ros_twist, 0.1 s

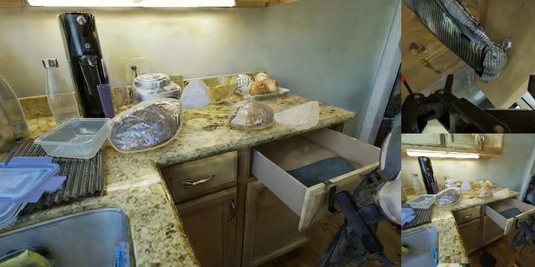R 268 71 -85, 33 -72 -61, 77 -16 61, 88. Camera 154 696 334, 76 -49 -42, -56 -83 -4

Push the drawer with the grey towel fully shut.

twist: {linear: {x: 0.058, y: -0.015, z: -0.040}, angular: {x: 0.00, y: 0.00, z: 0.00}}
gripper: {position: 0.088}
